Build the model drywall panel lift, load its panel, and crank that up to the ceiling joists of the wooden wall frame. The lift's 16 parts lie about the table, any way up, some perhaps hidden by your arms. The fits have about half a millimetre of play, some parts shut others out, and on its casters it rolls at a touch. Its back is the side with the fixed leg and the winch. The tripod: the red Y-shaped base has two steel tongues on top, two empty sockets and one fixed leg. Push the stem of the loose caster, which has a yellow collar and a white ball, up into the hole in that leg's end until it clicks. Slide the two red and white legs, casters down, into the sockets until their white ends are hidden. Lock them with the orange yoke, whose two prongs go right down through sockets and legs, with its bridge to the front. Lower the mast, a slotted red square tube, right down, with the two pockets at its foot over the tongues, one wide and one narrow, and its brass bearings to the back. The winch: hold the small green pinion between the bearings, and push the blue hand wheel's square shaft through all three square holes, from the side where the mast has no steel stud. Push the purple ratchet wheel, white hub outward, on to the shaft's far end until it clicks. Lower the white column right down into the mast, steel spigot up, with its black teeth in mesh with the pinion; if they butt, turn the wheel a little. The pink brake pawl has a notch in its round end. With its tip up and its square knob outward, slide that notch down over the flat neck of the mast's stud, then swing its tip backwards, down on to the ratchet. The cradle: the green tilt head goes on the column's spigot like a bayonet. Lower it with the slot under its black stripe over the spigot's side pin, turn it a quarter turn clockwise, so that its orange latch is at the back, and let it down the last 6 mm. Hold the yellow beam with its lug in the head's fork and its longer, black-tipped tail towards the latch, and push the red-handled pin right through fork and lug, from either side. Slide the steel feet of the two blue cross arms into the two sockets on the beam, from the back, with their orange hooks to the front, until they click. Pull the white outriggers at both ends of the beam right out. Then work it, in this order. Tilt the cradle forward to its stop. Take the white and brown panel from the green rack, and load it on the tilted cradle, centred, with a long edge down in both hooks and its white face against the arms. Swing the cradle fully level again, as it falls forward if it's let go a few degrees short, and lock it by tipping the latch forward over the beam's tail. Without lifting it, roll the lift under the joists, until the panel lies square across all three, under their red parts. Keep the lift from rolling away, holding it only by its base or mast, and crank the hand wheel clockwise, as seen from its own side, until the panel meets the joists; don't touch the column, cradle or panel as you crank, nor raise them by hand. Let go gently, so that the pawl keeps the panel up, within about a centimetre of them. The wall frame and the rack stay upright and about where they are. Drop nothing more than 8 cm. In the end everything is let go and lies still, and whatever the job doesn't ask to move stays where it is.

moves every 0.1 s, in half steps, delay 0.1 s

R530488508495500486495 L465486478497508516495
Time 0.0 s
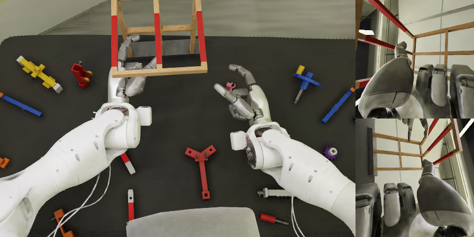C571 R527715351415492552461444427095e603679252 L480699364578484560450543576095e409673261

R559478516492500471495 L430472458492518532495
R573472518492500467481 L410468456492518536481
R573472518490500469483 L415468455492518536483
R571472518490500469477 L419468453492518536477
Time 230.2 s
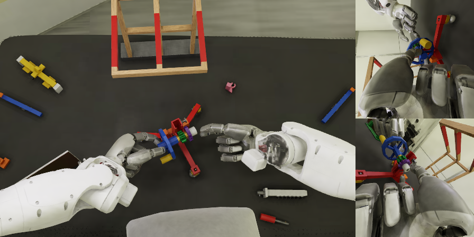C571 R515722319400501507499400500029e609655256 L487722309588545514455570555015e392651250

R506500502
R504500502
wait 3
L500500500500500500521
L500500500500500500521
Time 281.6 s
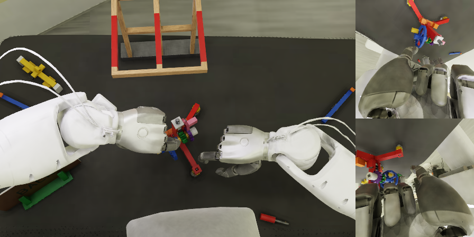C571 R519719296457590490580532449030e614672242 L487697308524593528596474506033e403617256

R497526484529460482500 L488494507504500496500
R497524490527460482500 L488494507504500496500
R494520496527460484500 L486494507504500496500e500488492
R490516499527458484500 L488494507504500496500e502486492
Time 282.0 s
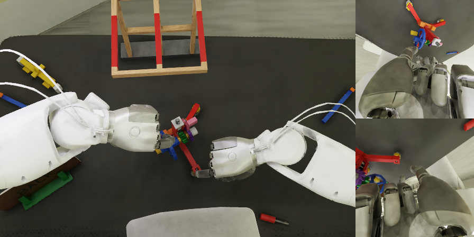C571 R518726292472596498594527482030e611658253 L484696309526591531595471505033e401617254

R486516503525458483500 L488492507504498498500
R484514507525458483500 L488494507504498498500
R481512511525458483500 L488494507504500496500
R479510513523456485500e429444548 L488494507
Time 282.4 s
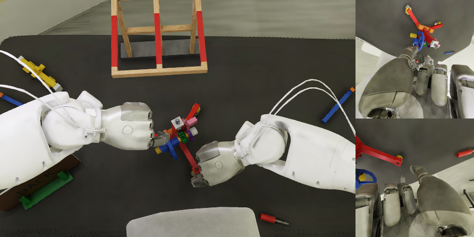C571 R516730293483598510597515517030e601646264 L481695311528590534595469505033e401616252

R479508517523456485500e425448542 L488494507504500496500e500490494
R477506521525456487500 L488494507504498496500e500488494
R485504511514474493500 L494496504
R496502500502494498500e486490505
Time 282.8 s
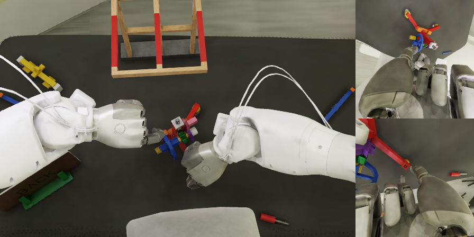C571 R511731296487597522588501547030e588638272 L478694312530588536594466504033e400615251

hold
hold
hold
hold
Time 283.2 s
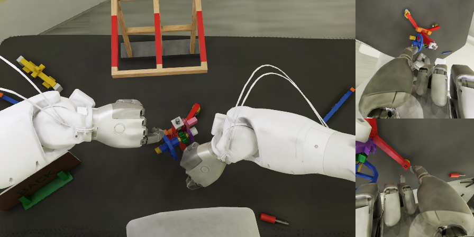C571 R511732296488597522588500548030e586637272 L478694312530588537594466504033e400615251

R500508502
R500514504
R498516502e473484508
R498516502e465476510
R498512504
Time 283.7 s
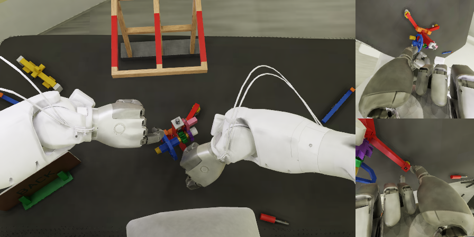C571 R511735297488597522588500548030e583636274 L478694312530588537594466504033e400615251

R498510502
R498510502e472482506
R500510502e465476508
R498508502
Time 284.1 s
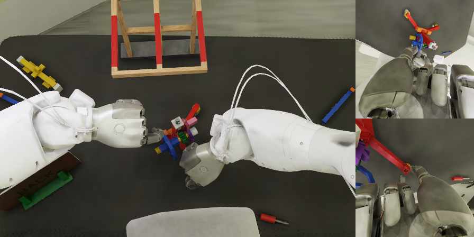C571 R511737297488597522588500548030e578634275 L478694312530588537594466504033e400615251

R498508500
R500508500e470482504
R500508502e462476504
R498504504
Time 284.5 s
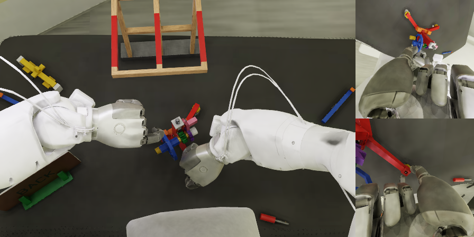C571 R511739297488597522588500548030e573631276 L478694312530588537594466504033e400615251

R498506502
R498506500e478492503
R500506500e476490503
R500506502
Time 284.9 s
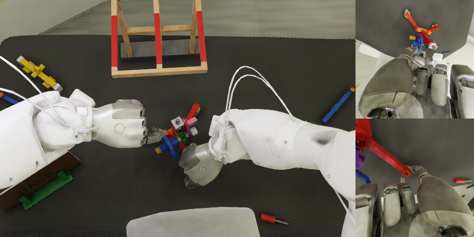C571 R510740298488597522588500548030e569630276 L478694312530588537594466504033e400615251

R500508502
R500508502
R500506500
R500502500500500500486
